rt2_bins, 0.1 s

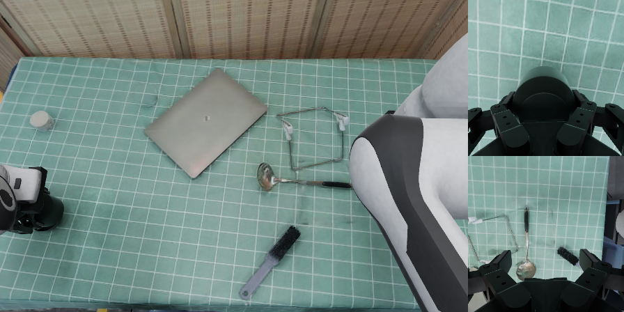R 335 -256 310, 1 0 -100, -100 2 -1, 85. L 313 463 85, 0 0 -100, -100 -6 0, 69. Camera 129 -18 873, 38 3 -92, 2 -100 -2

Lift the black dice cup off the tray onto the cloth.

0 128 128 128 128 128 128 0 129 121 128 128 128 128 167
